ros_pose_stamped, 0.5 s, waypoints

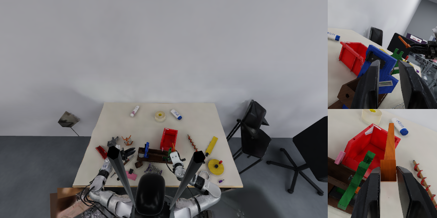R 326 -109 180, 93 15 -35, 26 -92 30, 16. L 323 172 191, 47 -87 14, -84 -38 39, 22. Camera -49 -47 1061, 65 3 -76, 6 -100 1
right_pose: {position: {x: 0.3264, y: -0.1087, z: 0.1795}, orientation: {x: 0.797, y: 0.194, z: 0.570, w: 0.047}}
right_gripper: {position: 0.0155}
left_pose: {position: {x: 0.3231, y: 0.1723, z: 0.1906}, orientation: {x: 0.618, y: -0.216, z: 0.557, w: 0.511}}
left_gripper: {position: 0.0216}

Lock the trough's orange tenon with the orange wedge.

right_pose: {position: {x: 0.3319, y: -0.0675, z: 0.2156}, orientation: {x: 0.704, y: 0.339, z: 0.624, w: 0.026}}
right_gripper: {position: 0.0000}
left_pose: {position: {x: 0.3220, y: 0.1165, z: 0.2086}, orientation: {x: 0.544, y: -0.087, z: 0.554, w: 0.625}}
left_gripper: {position: 0.0214}
